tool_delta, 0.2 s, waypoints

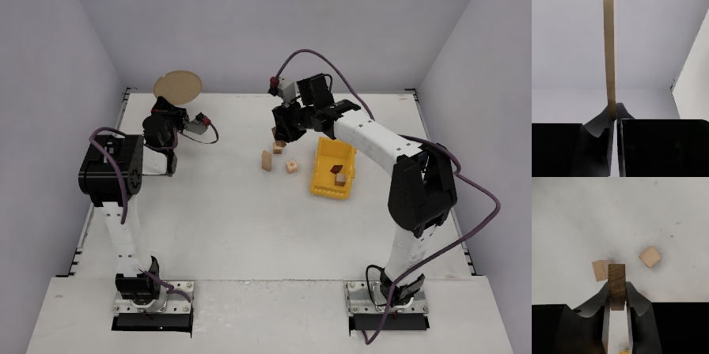R 43 707 539, -61 67 43, 66 12 75, 15. L -324 711 677, 1 2 100, 0 100 -2, 5. Camera 870, 0 87 49, 100 0 0

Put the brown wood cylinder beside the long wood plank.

R545526501501535491485 L500500500500500500495
